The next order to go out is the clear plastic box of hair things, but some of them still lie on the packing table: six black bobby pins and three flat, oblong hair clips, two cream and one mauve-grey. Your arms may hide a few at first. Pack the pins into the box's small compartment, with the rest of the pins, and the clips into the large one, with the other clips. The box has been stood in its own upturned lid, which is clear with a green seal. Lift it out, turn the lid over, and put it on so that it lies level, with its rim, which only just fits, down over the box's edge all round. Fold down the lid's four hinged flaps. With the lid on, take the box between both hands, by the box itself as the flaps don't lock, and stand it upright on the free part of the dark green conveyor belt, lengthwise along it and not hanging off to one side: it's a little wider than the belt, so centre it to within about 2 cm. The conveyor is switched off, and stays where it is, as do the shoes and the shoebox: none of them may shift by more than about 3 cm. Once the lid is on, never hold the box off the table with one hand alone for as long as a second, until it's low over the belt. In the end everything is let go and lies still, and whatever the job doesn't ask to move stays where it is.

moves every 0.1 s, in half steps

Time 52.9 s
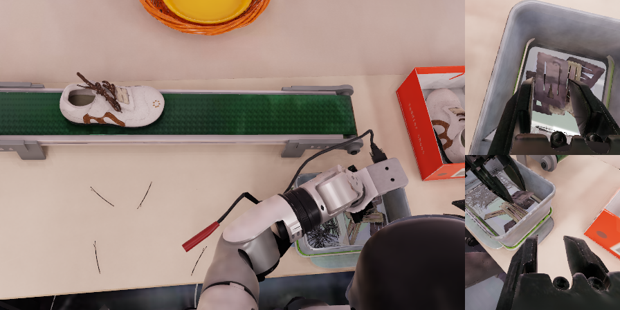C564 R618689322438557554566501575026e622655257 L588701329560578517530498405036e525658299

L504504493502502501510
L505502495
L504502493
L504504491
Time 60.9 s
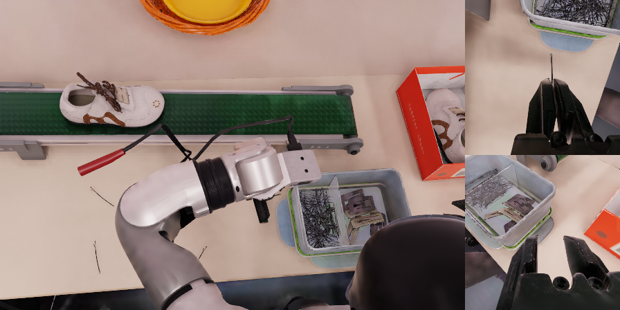C564 R618689322438557554566501575026e622655257 L540690325528596507523500403002e494641303

hold
L516494500500506500499
L534490497500512502499
L576486491500526506499
L606486485497534511499
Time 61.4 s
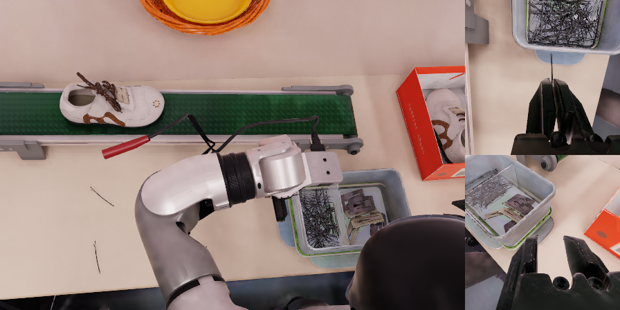C564 R618689322438557554566501575026e622655257 L547687325528596505515501401001e499640306

L610502486495538512499
L595522490495536514499
L555556498497534511499
L525578502499532511499
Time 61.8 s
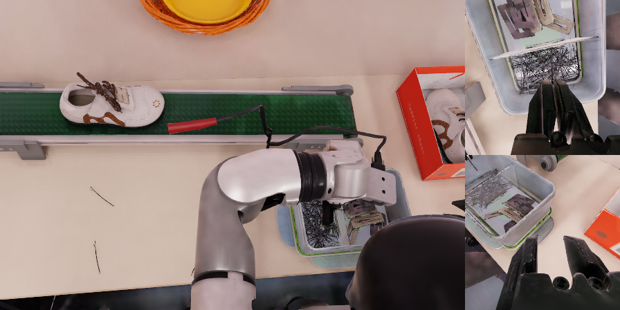C564 R618689322438557554566501575026e622655257 L566690321522597496488499401001e519636309

L500572508500522508499
L499552502501516504499
L497526503500508502514
L498512500500504500511
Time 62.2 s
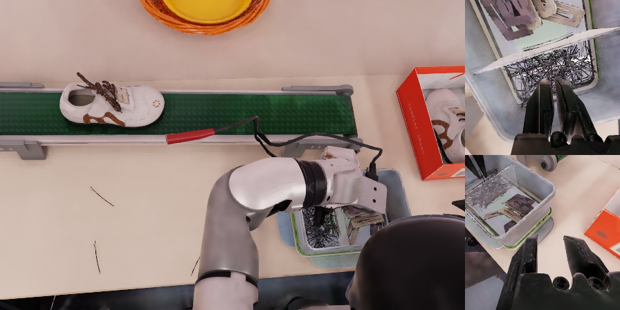C564 R618689322438557554566501575026e622655257 L566700322518598495478499402008e522640308

L500504500500502500507
hold
L498504499
L498504499
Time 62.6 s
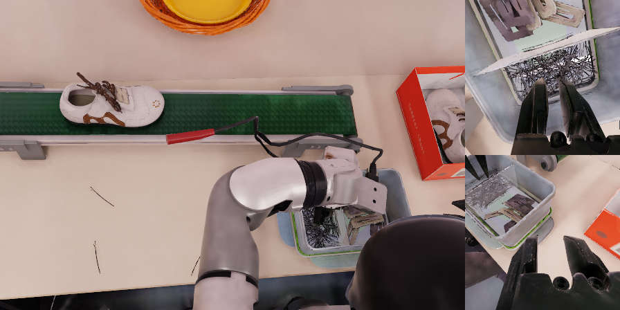C564 R618689322438557554566501575026e622655257 L566700322518598495478499402011e521639308

L498492499501508498500
L500482500503514495500
L495462495507534488500
L489450490512552481500
